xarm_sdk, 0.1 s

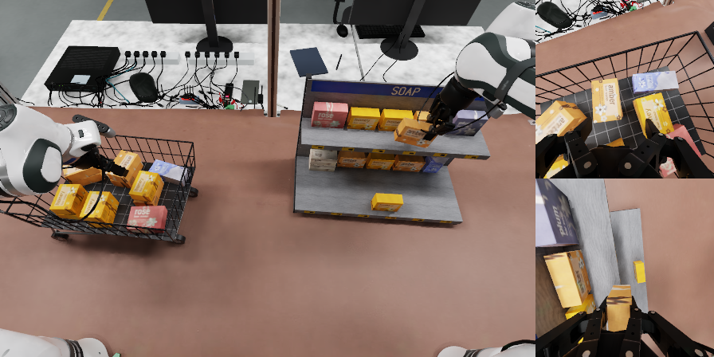R 585 -438 348, -6 14 -99, -98 17 8, 34. L 503 480 253, 31 -14 -94, -40 -92 1, 89. Camera -6 10 1011, 54 1 -84, 2 -100 0
right.set_servo_cartesian([584.8, -438.3, 347.7, 175.3, 7.4, -100.6])
right.set_gripper_position(325)
left.set_servo_cartesian([503.2, 479.9, 252.5, 179.7, -20.1, -23.6])
left.set_gripper_position(850)

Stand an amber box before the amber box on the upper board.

right.set_servo_cartesian([598.7, -488.5, 353.8, 178.6, 1.5, -95.8])
right.set_gripper_position(0)
left.set_servo_cartesian([512.1, 503.2, 247.6, 180.2, -19.9, -16.3])
